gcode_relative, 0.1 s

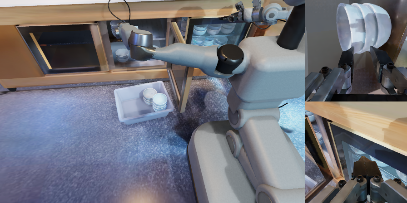R 574 6 625, 68 61 -41, 67 -74 0, 0. L 696 679 521, 89 20 -41, -40 -8 -91, 23. Camera -556 560 1198, 63 -6 -77, -10 -100 0

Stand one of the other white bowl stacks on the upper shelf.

T2 G91 G1 X-13.2 Y-3.4 Z-1.5 A0.0 B0.0 C0.0 S23.6
